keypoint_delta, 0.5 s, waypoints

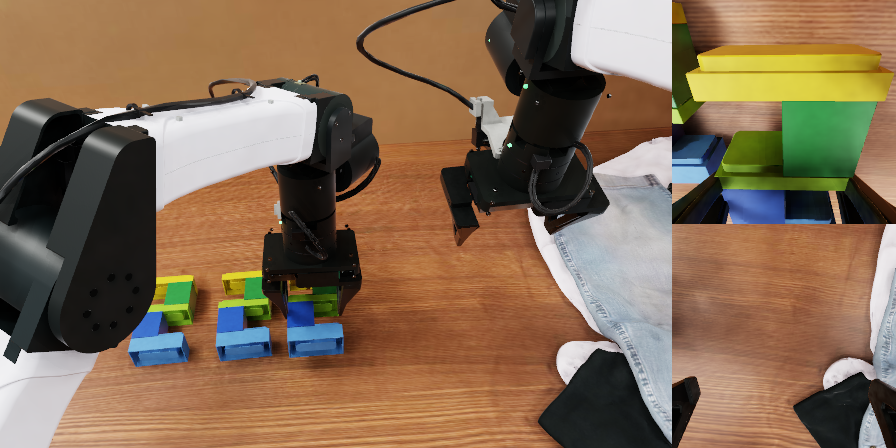R 166 380 411, -2 98 17, 99 0 12, 93. L -42 492 405, -2 99 -11, 100 3 7, 61. Camera 543, -2 66 75, 100 3 0

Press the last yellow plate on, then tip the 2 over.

R500500500495500499504500500 L499498504493498506515501506
